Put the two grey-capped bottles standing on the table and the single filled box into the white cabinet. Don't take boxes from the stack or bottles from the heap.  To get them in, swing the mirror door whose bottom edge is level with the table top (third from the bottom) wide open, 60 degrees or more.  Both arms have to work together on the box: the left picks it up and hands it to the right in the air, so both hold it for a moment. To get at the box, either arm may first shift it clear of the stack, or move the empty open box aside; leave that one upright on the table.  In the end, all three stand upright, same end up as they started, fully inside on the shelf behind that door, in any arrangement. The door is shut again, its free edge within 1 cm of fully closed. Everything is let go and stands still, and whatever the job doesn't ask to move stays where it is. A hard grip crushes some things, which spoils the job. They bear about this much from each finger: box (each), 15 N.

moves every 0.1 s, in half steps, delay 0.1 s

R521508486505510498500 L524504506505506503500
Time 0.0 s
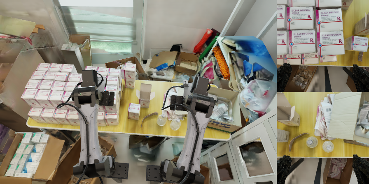C558 R560673341500587549600501496094 L461672346501588547600501495094

R540518471512520495500 L547510513508512506500
R559520456520528492500 L570514518514516507500
R568506452528532490500 L577504522520516508500
R570500455531534487500 L573498524525510508500
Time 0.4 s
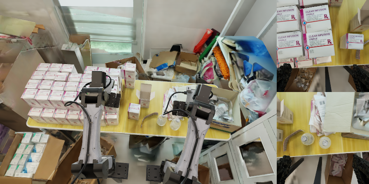C558 R565679335506587548599501486094 L470677347504589546599503486094

R570502460529534483500 L571496528528508507500
R568506463526532484460 L569504529525504504500
R569506461524532483460 L566508529523502503500
R572504461525534482460 L564512529521498499500
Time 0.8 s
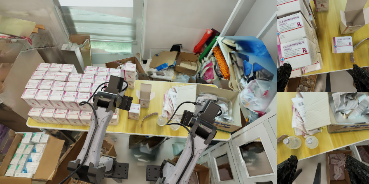C558 R576683325521582554594499465066 L483681350505586551597508476094

R568504459523532481460 L563516530519496498500
R568502461524530479460 L559526530516492495500
R568500461523530478474 L557536534514490494500
R568498461524528476491 L549550536509486491500
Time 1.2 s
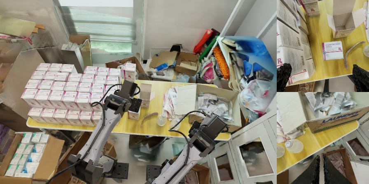C558 R587689315538576552583496445005 L494686351507583555596510474094

R568496461522528475500 L543560538507484490500
R568496459523528473500 L530564538506484488500
R568494459522526471500 L524564537506484485500
R569492457520526470500 L517556533507486486500
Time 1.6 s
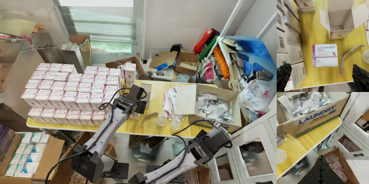C558 R597694306554570547569495428000 L500699354506584554597507478094

R571488458521524468500 L514550530507488486500
R572484456520522465500 L510538523508492488500
R573484454518522464500 L510530521507494490500
R571480453519520463500 L509522518506496492500
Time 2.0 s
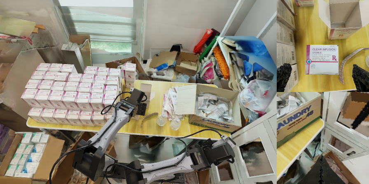C558 R606699295567563539553496416000 L501708356507584554598504482094

R571476453517518462500 L508520515506498492500
R570474451516518461500 L507512513505498494500
R571472449516516461500 L505506512505498496500
R570474446516516461500 L505498512503498495500
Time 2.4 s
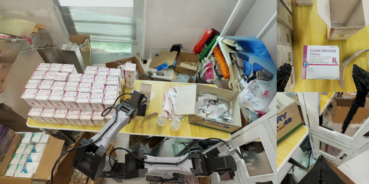C558 R616703285579552532539496408000 L501712357507583555599503483094

R570478444515516463500 L504498509
R568476443513514462500 L503500508
R567470440512512459500 L503498508
R563466438510512458500 L503498508
